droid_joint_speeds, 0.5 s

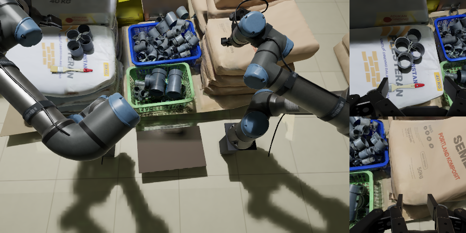R joints -33 -52 -123 -83 61 53, 367 -329 530, 51 -11 -85, -2 -99 12, 42. L joints -45 -54 -110 -84 69 41, 382 481 626, 49 0 -87, -1 -100 0, 88. Camera -282 -25 1256, 36 -2 -93, -2 -100 1

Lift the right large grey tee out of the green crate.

[0.50, -0.53, -0.04, 0.04, -0.17, 0.66, 0.52, 0.00, 0.00, 0.00, 0.00, 0.00, 0.00, 0.00]
